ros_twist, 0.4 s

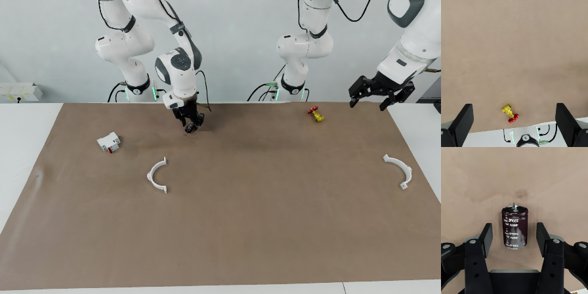R 307 -125 24, 0 2 -100, -41 -91 -1, 56. L 525 431 358, -9 -4 -100, -12 -99 5, 88. Camera 1036 -32 885, -58 4 -82, 3 100 2

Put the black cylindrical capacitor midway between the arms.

right_twist: {linear: {x: 0.001, y: 0.000, z: -0.001}, angular: {x: 0.00, y: 0.01, z: 0.01}}
right_gripper: {position: 0.048}
left_twist: {linear: {x: 0.000, y: 0.000, z: 0.000}, angular: {x: 0.00, y: 0.00, z: 0.00}}
left_gripper: {position: 0.088}
